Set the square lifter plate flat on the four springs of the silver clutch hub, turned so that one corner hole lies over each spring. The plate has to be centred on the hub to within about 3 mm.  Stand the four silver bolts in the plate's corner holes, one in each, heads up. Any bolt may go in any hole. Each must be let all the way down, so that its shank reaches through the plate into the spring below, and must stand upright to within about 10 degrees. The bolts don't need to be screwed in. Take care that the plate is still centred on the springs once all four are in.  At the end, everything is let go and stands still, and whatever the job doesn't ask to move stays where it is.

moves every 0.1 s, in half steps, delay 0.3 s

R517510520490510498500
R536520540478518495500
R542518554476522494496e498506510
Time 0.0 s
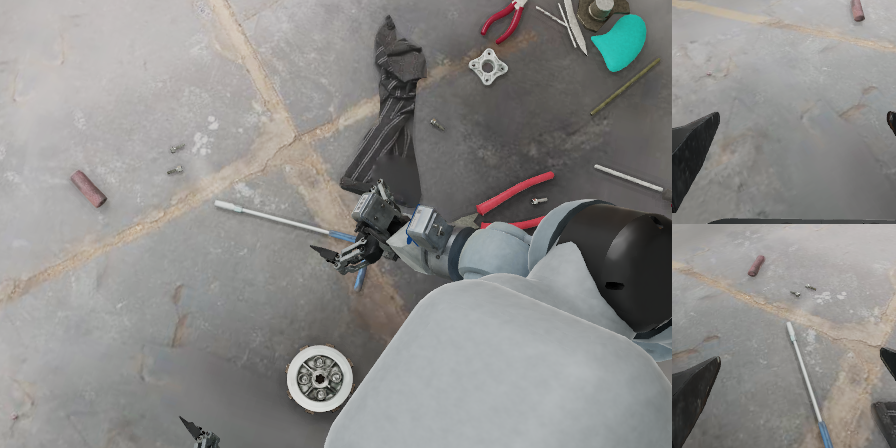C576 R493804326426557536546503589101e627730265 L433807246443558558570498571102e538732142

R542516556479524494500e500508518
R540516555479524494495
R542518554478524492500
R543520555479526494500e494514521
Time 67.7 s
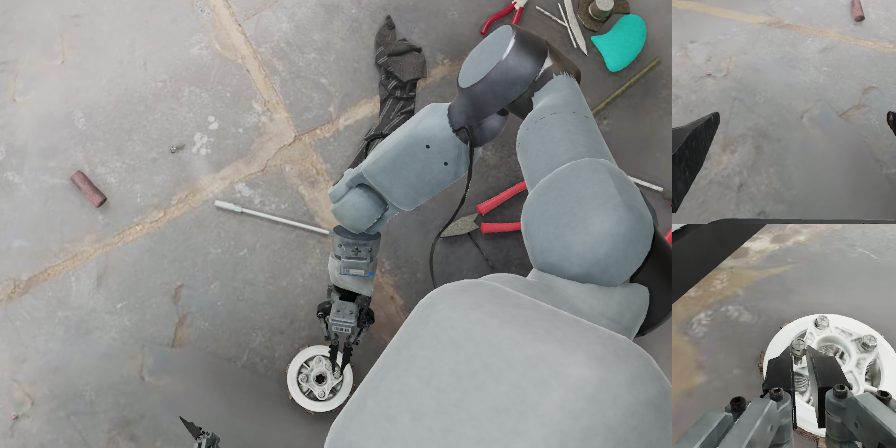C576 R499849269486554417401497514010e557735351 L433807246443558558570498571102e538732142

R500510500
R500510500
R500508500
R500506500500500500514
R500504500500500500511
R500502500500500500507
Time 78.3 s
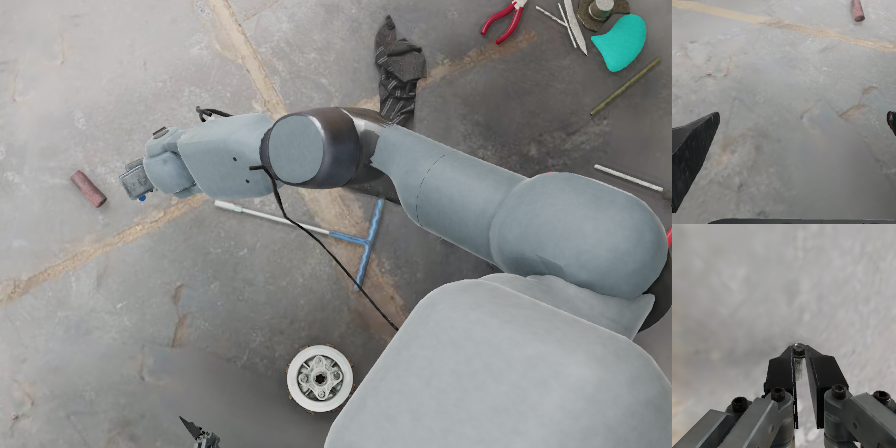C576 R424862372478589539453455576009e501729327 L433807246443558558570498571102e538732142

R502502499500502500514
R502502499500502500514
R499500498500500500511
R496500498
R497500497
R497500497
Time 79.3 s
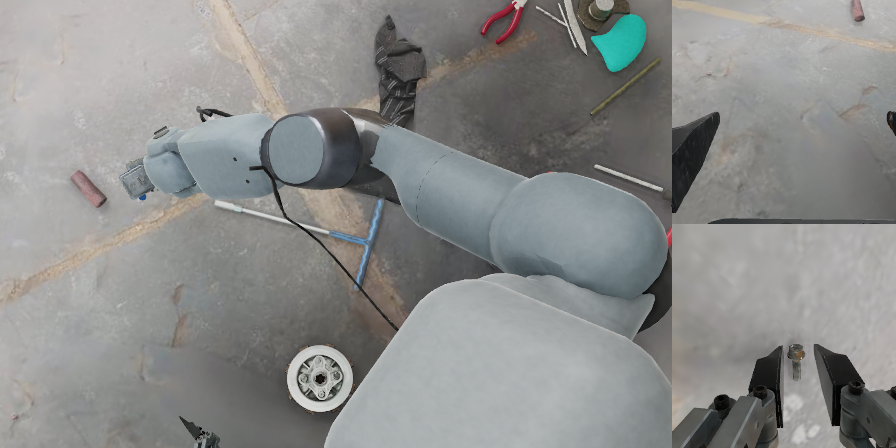C576 R425862373479589540453455576022e501729328 L433807246443558558570498571102e538732142

R492456484498498501505
R491472486
R488486492
R492494499
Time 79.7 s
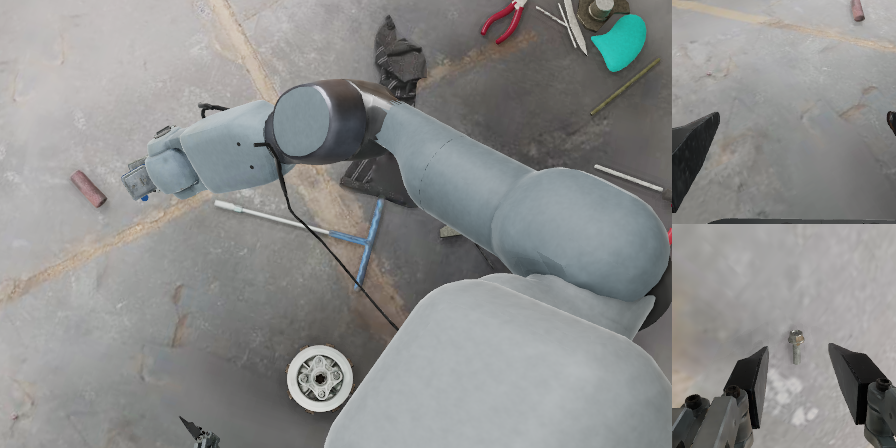C576 R427858372480589540453456576042e503724334 L433807246443558558570498571102e538732142

R493494504
R491494505
R491494505
R493494504
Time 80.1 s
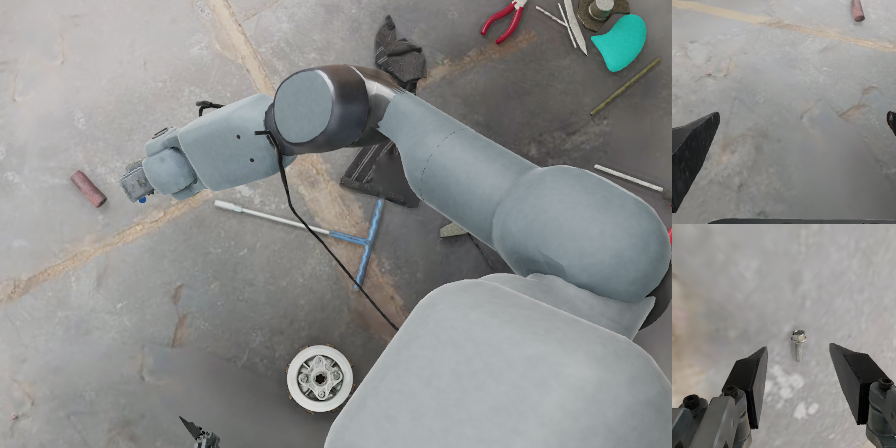C576 R427856370480590539453456576043e503722337 L433807246443558558570498571102e538732142

R493496501
R494498499
R496498498
hold
hold
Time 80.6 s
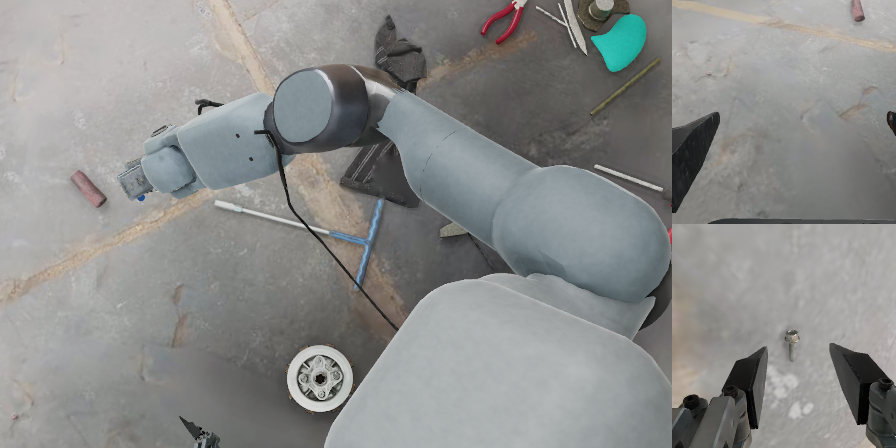C576 R426856371480590539453456576043e503721337 L433807246443558558570498571102e538732142

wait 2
R501510507496500498490
R500520513493500498490
R503520523495500497493
R507514521
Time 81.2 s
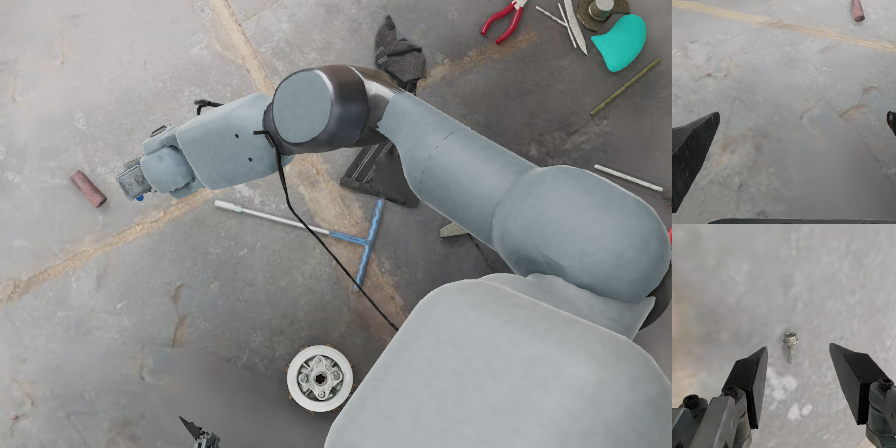C576 R425856370480590538453457577042e503722336 L433807246443558558570498571102e538732142

R503510513502500499492
R504516505500500500493
R504520499500500500495
R507512505
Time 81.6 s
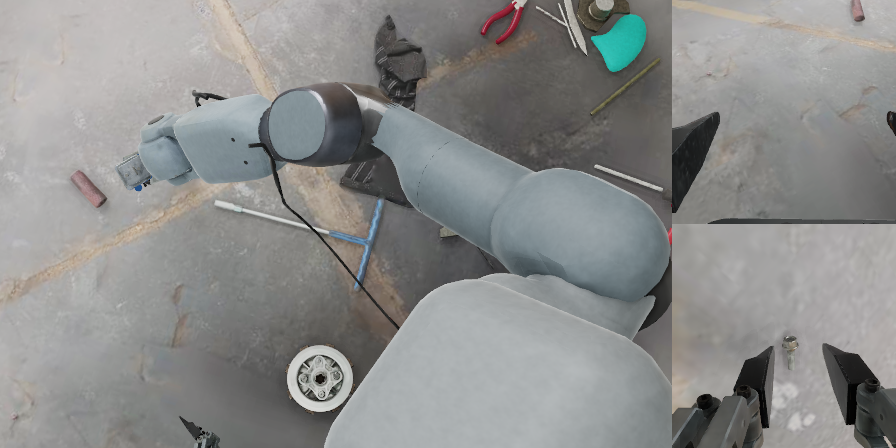C576 R425859373481592535452460578033e501725332 L433807246443558558570498571102e538732142

R504508505502500499492
R503508503502500499493
R504510502502498499493
R504510502
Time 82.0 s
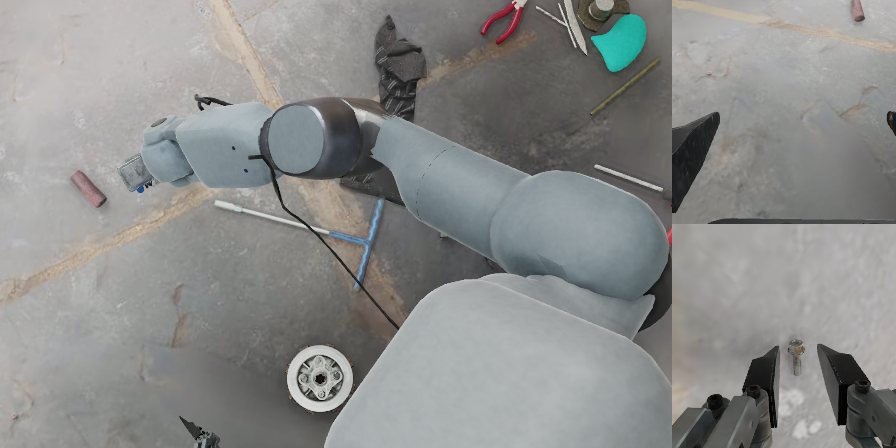C576 R425861373481592535453460579025e501727329 L433807246443558558570498571102e538732142

R504506505
R503502503
R504502502
R504502502
